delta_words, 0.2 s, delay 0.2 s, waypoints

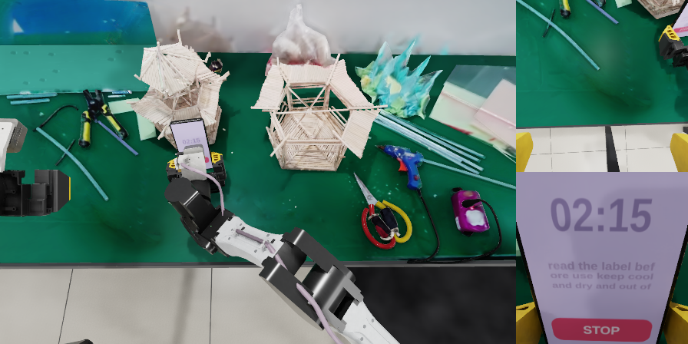R -151 769 396, -15 27 95, 99 -2 16, 76. L -359 510 215, 2 89 45, 100 -1 -3, 93. Camera 813, 0 90 43, 100 0 0

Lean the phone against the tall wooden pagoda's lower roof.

R right 1 down 3 away 1 tipnear 2 close 41 L away 1 tipaway 0 open 1
